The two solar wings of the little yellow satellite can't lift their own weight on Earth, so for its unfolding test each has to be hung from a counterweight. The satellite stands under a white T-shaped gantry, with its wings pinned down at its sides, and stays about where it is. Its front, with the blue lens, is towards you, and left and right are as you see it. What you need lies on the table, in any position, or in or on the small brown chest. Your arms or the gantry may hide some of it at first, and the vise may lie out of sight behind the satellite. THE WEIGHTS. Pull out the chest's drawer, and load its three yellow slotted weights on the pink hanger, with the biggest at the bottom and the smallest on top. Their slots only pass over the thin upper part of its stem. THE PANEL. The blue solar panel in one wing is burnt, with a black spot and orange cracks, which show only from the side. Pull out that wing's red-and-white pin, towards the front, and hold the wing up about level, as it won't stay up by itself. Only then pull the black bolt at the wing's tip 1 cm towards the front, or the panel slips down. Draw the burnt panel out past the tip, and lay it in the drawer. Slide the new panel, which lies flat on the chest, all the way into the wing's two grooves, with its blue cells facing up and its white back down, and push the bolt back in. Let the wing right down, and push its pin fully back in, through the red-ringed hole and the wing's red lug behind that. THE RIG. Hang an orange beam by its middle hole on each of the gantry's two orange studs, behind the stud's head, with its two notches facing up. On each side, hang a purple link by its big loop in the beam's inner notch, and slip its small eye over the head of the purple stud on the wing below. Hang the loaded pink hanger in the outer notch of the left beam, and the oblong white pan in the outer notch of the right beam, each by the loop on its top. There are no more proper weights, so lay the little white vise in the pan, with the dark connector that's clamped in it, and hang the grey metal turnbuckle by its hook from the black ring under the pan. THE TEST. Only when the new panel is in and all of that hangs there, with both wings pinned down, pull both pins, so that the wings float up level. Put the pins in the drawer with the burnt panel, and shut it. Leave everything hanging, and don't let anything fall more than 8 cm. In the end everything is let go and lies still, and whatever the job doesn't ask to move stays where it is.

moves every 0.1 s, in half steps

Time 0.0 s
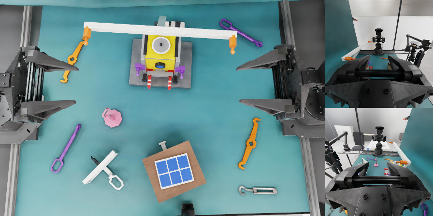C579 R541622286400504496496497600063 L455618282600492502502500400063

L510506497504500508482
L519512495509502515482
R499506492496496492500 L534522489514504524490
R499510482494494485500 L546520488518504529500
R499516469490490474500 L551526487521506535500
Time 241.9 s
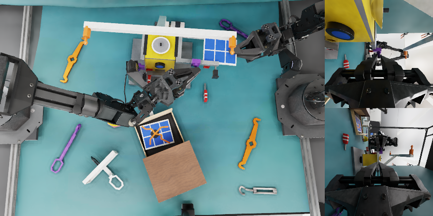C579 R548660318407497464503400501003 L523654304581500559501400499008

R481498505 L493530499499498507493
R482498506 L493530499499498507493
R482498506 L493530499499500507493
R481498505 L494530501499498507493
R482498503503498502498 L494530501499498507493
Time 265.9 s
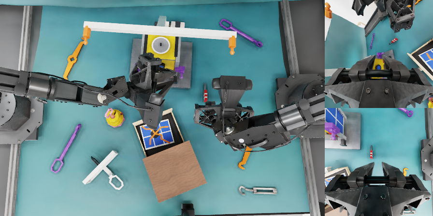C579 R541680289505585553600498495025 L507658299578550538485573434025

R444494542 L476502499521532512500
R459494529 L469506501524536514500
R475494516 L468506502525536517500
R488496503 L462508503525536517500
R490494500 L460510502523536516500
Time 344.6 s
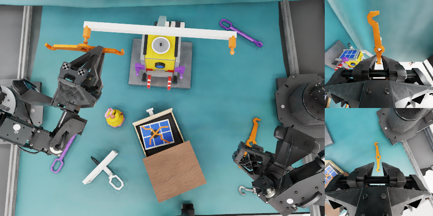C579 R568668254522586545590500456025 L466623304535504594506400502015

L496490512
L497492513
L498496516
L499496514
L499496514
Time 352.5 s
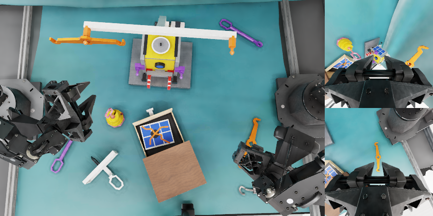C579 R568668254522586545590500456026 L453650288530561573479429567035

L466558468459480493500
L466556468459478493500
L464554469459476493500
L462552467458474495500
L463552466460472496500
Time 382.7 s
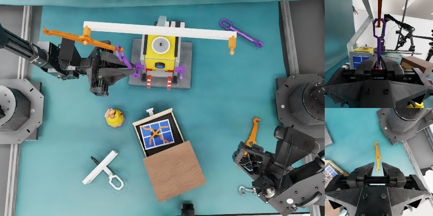C579 R568668254522586545590500456026 L480657306598479495493493401007

L508496516515500497493
L506498518514500498493
L505498519510498497493
L503496518505496497493
L503498518504496498493
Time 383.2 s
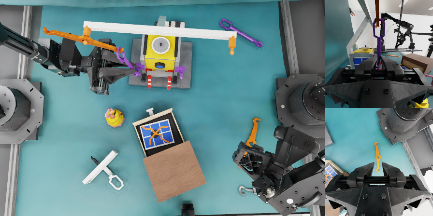C579 R568668254522586545590500456026 L480658306597479492491499400008

L505496517
L504496514
L504496511
L505496509
L505496507
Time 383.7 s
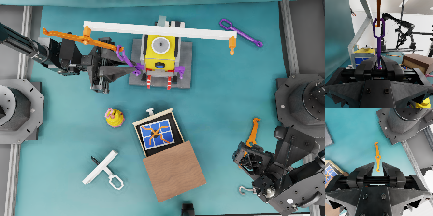C579 R568668254522586545590500456026 L480658308597479492492500400008

L505496507
L505496507
L505496507
L505496507
L503496505
L505496507
L503496505
L505496507
L505496507
L505496507
L505496507
L503496505
L503496505
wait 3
L502500501501500498519
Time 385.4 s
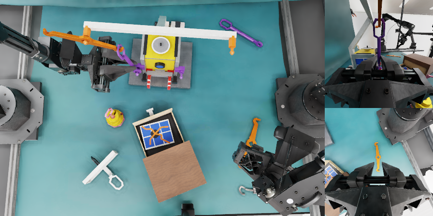C579 R568668254522586545590500456026 L481657308597479493492500400008

L502500501501498498519
L485496503500498500515
L470494499
L458496495495504506500
L456502488493508512500
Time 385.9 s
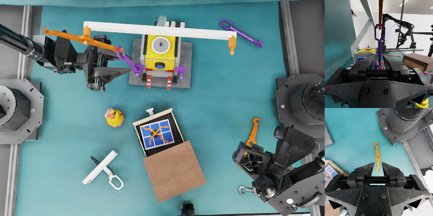C579 R568668254522586545590500456026 L477657309598480492492500400026

L457510474490514523500
L460518460486518530500
L460522450488522534500
L460526445490524538500
L457526445496522540500
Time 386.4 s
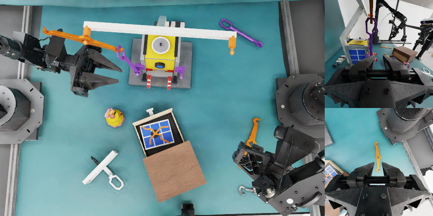C579 R568668254522586545590500456026 L469660301598502479479490403026

L454528445502522540500
L452530444506522538500
L451532446509520537500
L466522463506514525500
L470518464508514522500
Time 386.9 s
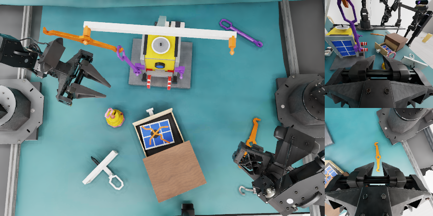C579 R568668254522586545590500456026 L461664292590526466468489406026

L473516463509516520500
L473516460509516520500
L481512469504512514500
L484508472507512513500
L486504473510512513500
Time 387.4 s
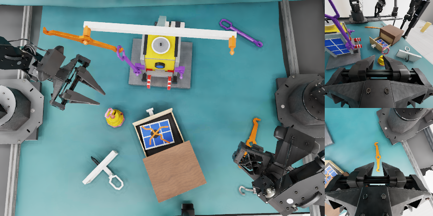C579 R568668254522586545590500456026 L457666287584538461461492408026

L487500474511512512500
L491498480511510509500
L492492484514510508500
L494486485518510509500
L499488489512508507500
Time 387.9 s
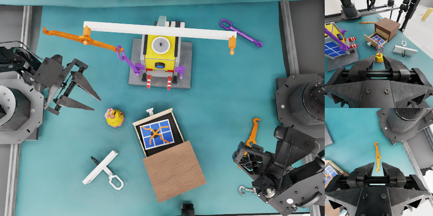C579 R568668254522586545590500456026 L454664282577549459454499411026

L502494494506504502500
L506496499
L504498501
L506498499
L504498501
L504498501
L506498499
L506498499
L506498499
L506498499
L506498499
L506498499
L506498499
L506498499
L506498499
L506498499
L506498499
L504498501
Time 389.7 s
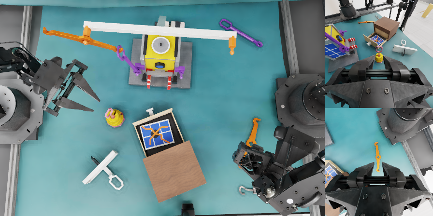C579 R568668254522586545590500456026 L454664282577550460453501412026

L504498501
L504498501
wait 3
L517510491499500502524
L529520482499500502524
L528520481499502502514
L525518484
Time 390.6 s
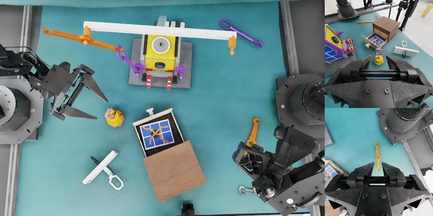C579 R568668254522586545590500456026 L458666279576550459452500412049

L523516490
L520514491
L513510493
L512508494
L512510494
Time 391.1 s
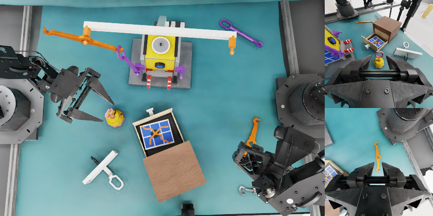C579 R568668254522586545590500456026 L461669278576550459453500412050

L511508496
L509510495
L511510493
L511510493
L507504495
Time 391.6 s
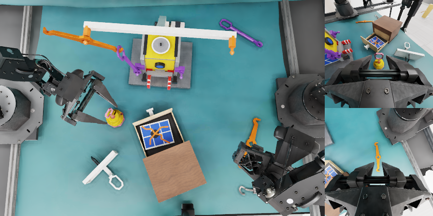C579 R568668254522586545590500456026 L464670277576550459453500412050

L501504498
hold
hold
hold
L500502500502500501467
L501500498500500500467
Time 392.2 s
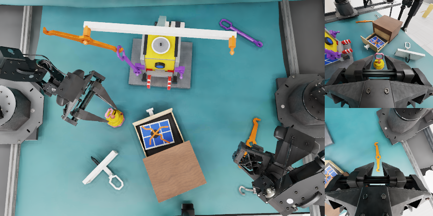C579 R568668254522586545590500456026 L464671277576550459453500412033

L500500497499500502479
L500500497500500500490
L500500500500500500490
L500500497499500502490
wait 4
L500474500
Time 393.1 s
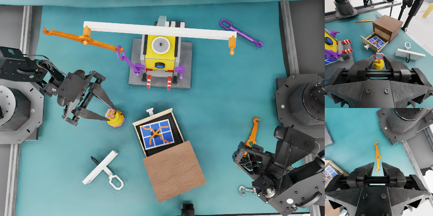C579 R568668254522586545590500456026 L464670276576551459453499412028

L500452500501500498490
L488436498502508497490
L475432496503518500490
L454426494503526505490
L440420496504528508490
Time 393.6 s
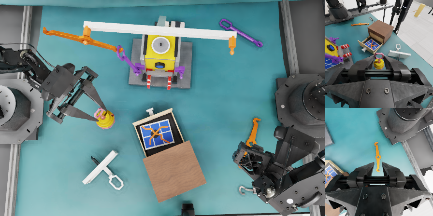C579 R568668254522586545590500456026 L459659274570553452446496416028

L433416498504524508490
L433414501504518511490
L437410506504508511490
L441408510504500508490
L446408523504488508490
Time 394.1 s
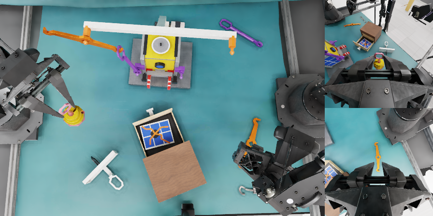C579 R568668254522586545590500456026 L443639274559560445437491423028

L450408534505478509490
L462414551508468509490
L473422566509460507490
L481436575509458507490
L486446578511458506490
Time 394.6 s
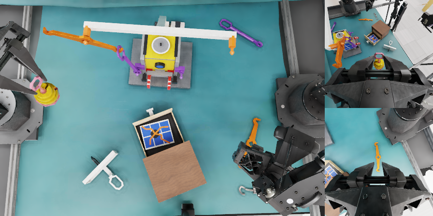C579 R568668254522586545590500456026 L435623285565567465459492409028

L491464559508470503490
L491468562508470503490
L491468572509468505490
L493472566508472503490
L496478566506474502490
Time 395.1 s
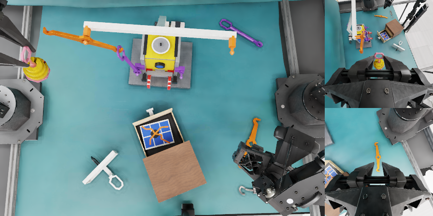C579 R568668254522586545590500456026 L432617297568572484480497402028

L499480563506476502490
L499482563504478501490
L499486553504482501490
L506492543503486500490
L515498535501490498490
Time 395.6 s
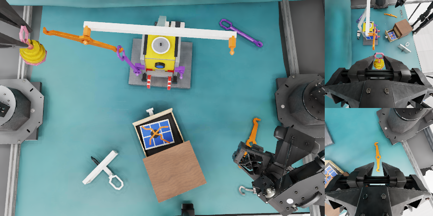C579 R568668254522586545590500456026 L432615307567574494492499400028

L518498529501494498490
L517500521
L519502515
L519504515
L520504513
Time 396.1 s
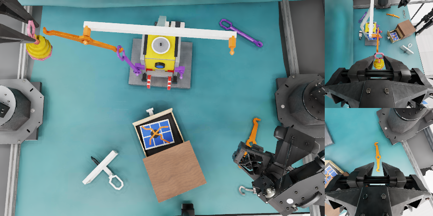C579 R568668254522586545590500456026 L434616310567574496494500400028

L517506511
L512502507
L508504506
L505502507
L505502507
L505504507
L505504507
L505502507
L505502507
L503502505
L503504505
L503502505
L503502505
L503502505
L505504507
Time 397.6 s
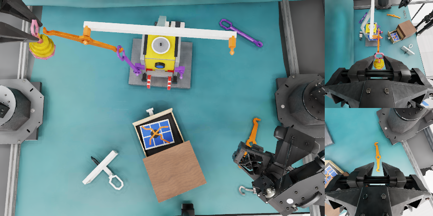C579 R568668254522586545590500456026 L436616310567574496494501400028

L505504507
L503502505
L503500502
L503500502
L503502502
L503502502
L502500504
L503502502
L503500502
L502500504
L503500502
L512506502
L517512501496498499490
L522516502
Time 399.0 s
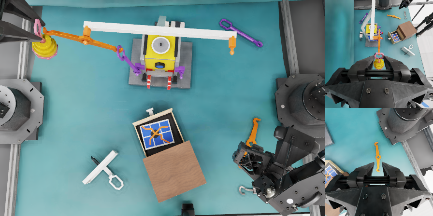C579 R568668254522586545590500456026 L437617311568574496494500400028

L523520500496498499490
L524518501
L524516501498496499490
L516518502
L510518503
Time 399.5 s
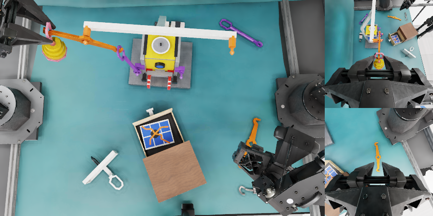C579 R568668254522586545590500456026 L442619310568573497496500400028

L499520504
L493520505498498499490
L492522504499498494490
L492520504499498492490
L495512503499498492490
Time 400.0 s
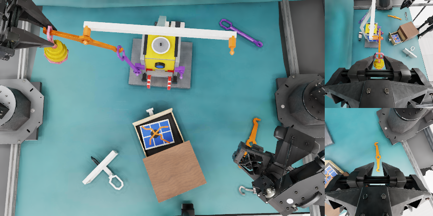C579 R568668254522586545590500456026 L440623311570572496496499400028

L498510503498498483490
L500512503498498470490
L502510504497496475490
L502510504496496469490
L504508501497496462490
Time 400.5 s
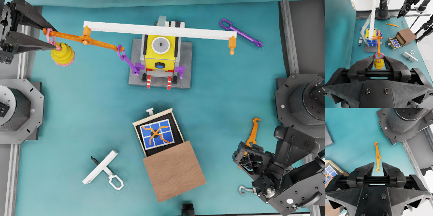C579 R568668254522586545590500456026 L440625310579561495494499400028

L503506502497496472490
L501502506497494485490
L499502504499496494490
L498502506
L498502506
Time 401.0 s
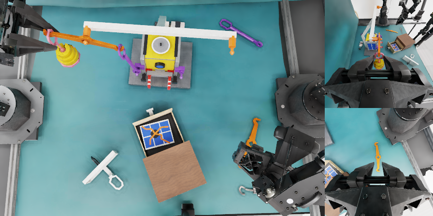C579 R568668254522586545590500456026 L441626310586551495495498400028

L498502506
L498504506
L498504506
L496502505
L496502505
L498504506
R501530498498500499510 L498502506500498500523
R498558496498500499510 L498502506500498500523
R500556500501500498506 L499502504500498500515
R502560501 L486494504
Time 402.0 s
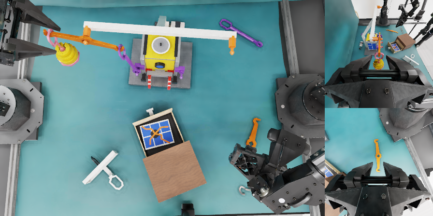C579 R567674253522587544590499457035 L441626311586551495496498400049

R503564502500500500500 L476486504
R505550504 L479486507
R505528507 L477482507
R506510505 L472480506
R503506505 L468478508
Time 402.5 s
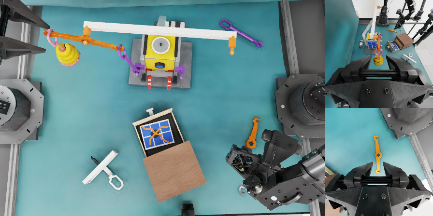C579 R567682253522587544590499457035 L436624310586551495496497400049

R503506505 L469478506
R503504505 L478482505
R503504505 L482484506
R505504507 L483486505
R503504505 L485486506
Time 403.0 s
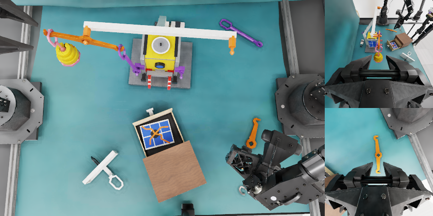C579 R567682253522587544590499457035 L430621311586551495496497400049

R503502505 L485488506
R505504507 L485488506
R505504507 L487486507
R505502507 L491490505
R505502507 L495494506
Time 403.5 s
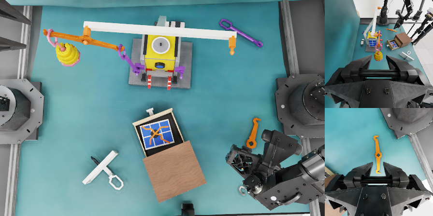C579 R567682253522587544590499457035 L428619311586552496497497400049

R505504507 L499494504
R503502505 L501494506
R505504507 L501496506
R505504507 L501494506
R505502507 L501494506
R503502505 L501496506
R505504507 L501496506
R505504507 L501494506
R503502505 L501494506
R505504507 L501496506
R503504505 L501496506
R503502505 L501496506
R505504507 L499496507
R503504505 L501496506
R503502505 L501496506
R503502505 L501494506
R503502505 L501494506
R505504507 L501496506
R503502505 L501496506
R503502505 L501494506
R505502504 L501496506
R505502504 L501496506
R505502504 L501496506
R503508502 L501496506
R505514504 L501496506
R503518505 L501496506
R503520505 L501496506
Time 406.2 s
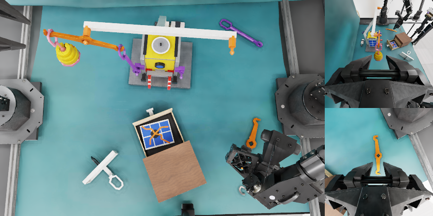C579 R567684253522587544590499457035 L428619311585552496496497400049

R502520504 L501496506
R503520502 L501496506
R503518502 L501496506
R505518504 L499496507
R505518504 L501496506
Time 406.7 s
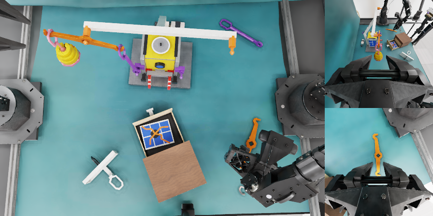C579 R568688254522587544590499456035 L428619311586551496496498400049

R505518504 L501496506
R503520505 L499498504
R505514504 L499496504
R505514504 L501496506
R503516502501502498500 L501498506
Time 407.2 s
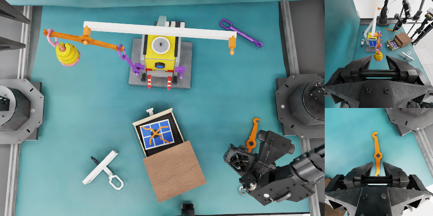C579 R568691254522587544590499456035 L428619311586551496496498400049

R502516504 L499498504
R502514504 L500498503
R505516504 L499498504
R503514502 L501498506
R503514505 L501498506
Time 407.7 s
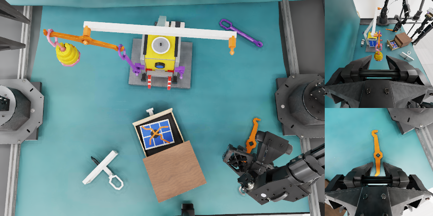C579 R568694254522587544590499456035 L428619311586551496496498400049

R500500500 L499498504
L499498504
R500498500 L499498504
L499498504
L501498506
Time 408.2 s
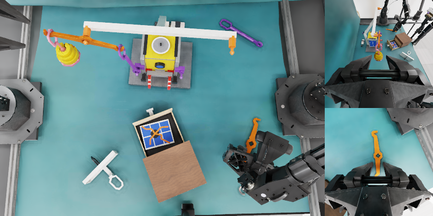C579 R568693254523587545590499456035 L428619311586551496496498400049

R497500498499500502472 L501498506
R498500496499500502472 L499498504
R497500498499500502484 L500498503
R498500499499500502492 L500496503
R498500499499500502492 L501498506
R498500499499500502492 L501498506
L499498504
L499498504
L499498504
L501498506
L501498506
L500498503
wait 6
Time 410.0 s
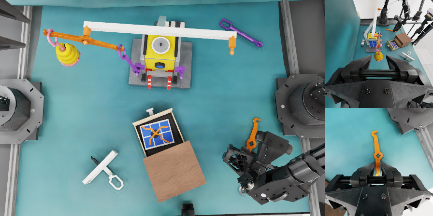C579 R568693254523587545590499456016 L428619311586551496496498400049

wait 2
R495472496
R495448493496500502490
R489440504499486502490
R484450518502470497490
R480458528507460495490
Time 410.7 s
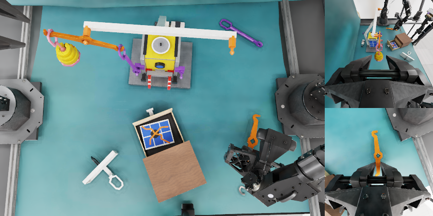C579 R566686256519586547594498466016 L428619311586551496497498400049

R479462529508456493490
R478462531509454492490
R481462533512456492490
R481460533515456491490
R483460535516456490490
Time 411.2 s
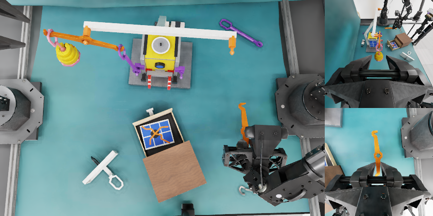C579 R561679262507582557600492498016 L428619311586551496497498400049

R484462536517456488490
R483460538520458488490
R481458536520458488490
R481458536523458487490
R483456535523460487490
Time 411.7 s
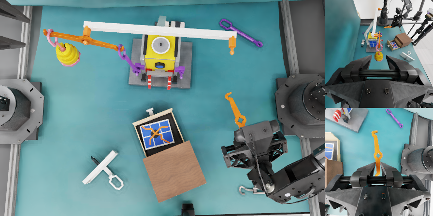C579 R557672269497575567595482525016 L428619311586551496497498400049

R483456535524460486490
R483456535525462484490
R480454535527464486490
R481454533528464484490
R481452533528466484490
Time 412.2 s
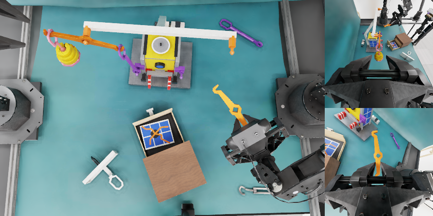C579 R552662276484562577579462548016 L428619311586551496497498400049

R483450535531468484490
R483450535531468484490
R483448535534470483490
R483448535534474483490
R484448533534474483490
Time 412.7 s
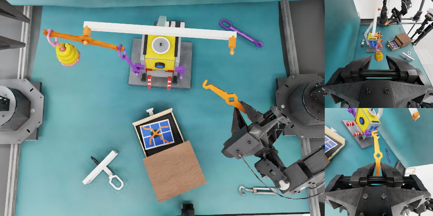C579 R549653282473548584559439553016 L428619311586551496497498400049

R484446533535476482490
R484446533536478483490
R485446532536480483490
R487444533538482481490
R488442531539482483490
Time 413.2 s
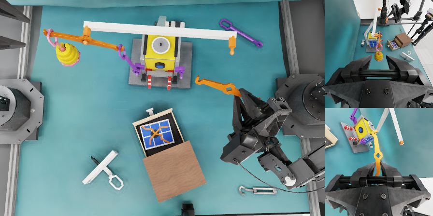C579 R546644287465532588540420545016 L428619311586551496497498400049

R491442531541486481490
R491442531541486481490
R492442529541490481490
R493442528541492481490
R496442525541494481490
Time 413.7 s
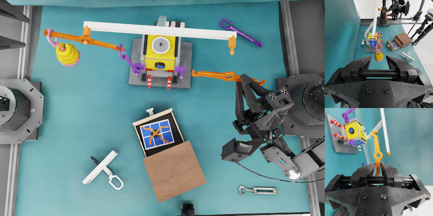C579 R543632292458511590517404520016 L428619311586551496497498400049

R496442525539494483490
R499452524534498486490
R501460524529500490490
R503474522518500497490
R503484522510500500490
